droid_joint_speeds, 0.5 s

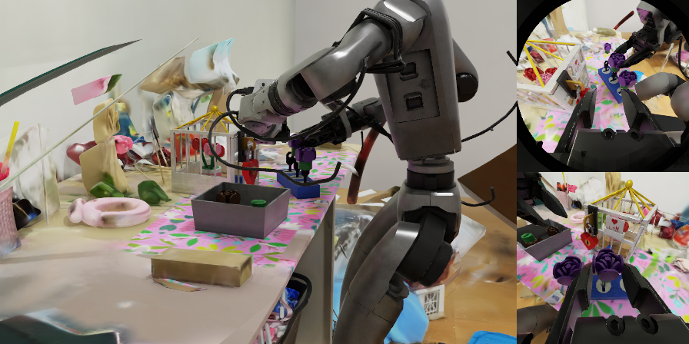R joints 25 -17 16 -27 3 1 15, 199 -81 102, 82 47 -33, 50 -87 1, 37. L joints -45 69 -63 -5 -48 -8 -40, 227 37 133, 2 -91 -42, -100 -2 0, 36. Camera -66 1226 368, 26 -94 -24, -96 -26 0

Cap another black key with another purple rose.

[0.00, 0.01, 0.01, 0.04, -0.01, -0.03, 0.00, 0.63, 0.00, 0.00, 0.00, 0.00, 0.00, 0.00, 0.00, 0.57]
